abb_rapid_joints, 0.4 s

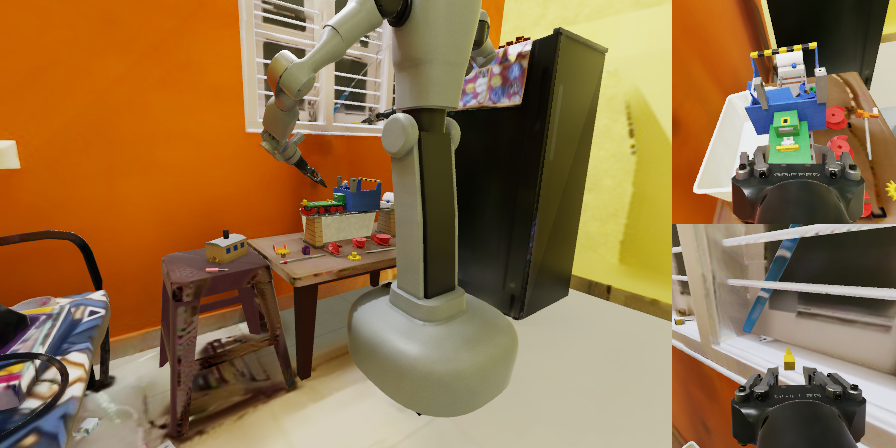R joints 25 28 -97 91 86 20 -9, 638 -225 574, 76 59 -27, 61 -79 0, 32. L joints 63 -40 -1 -78 -6 -18 58, 377 193 281, 10 -76 -64, -99 1 -16, 59. Camera -814 885 450, 81 -53 -25, -54 -84 1
T_ROB_R: MoveAbsJ [25.5,28.0,-97.1,90.8,86.1,19.6,-8.9], vmax, fine, tool0;
T_ROB_R: g_MoveTo 31.9;
T_ROB_L: MoveAbsJ [63.3,-40.1,-0.9,-77.5,-6.3,-17.9,58.1], vmax, fine, tool0;
T_ROB_L: g_MoveTo 59.4;

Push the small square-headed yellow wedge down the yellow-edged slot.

T_ROB_R: MoveAbsJ [24.5,30.5,-96.5,88.8,87.0,19.9,-8.4], vmax, fine, tool0;
T_ROB_R: g_MoveTo 32.8;
T_ROB_L: g_MoveTo 59.8;
